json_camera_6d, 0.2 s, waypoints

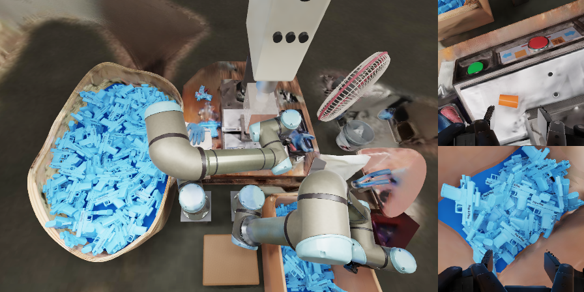R 614 531 919, -2 46 89, 65 -67 36, 67. L 291 -19 1028, 4 28 96, -95 -30 13, 56. Camera 1082, 2 -46 -89
{"right": {"position": [0.614, 0.531, 0.919], "rotation": [-0.761, -0.583, 0.285, 0.648, -0.670, 0.361], "gripper": 0.067}, "left": {"position": [0.291, -0.019, 1.028], "rotation": [-0.320, 0.914, -0.250, -0.946, -0.296, 0.130], "gripper": 0.056}}

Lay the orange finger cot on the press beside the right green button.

{"done": true}
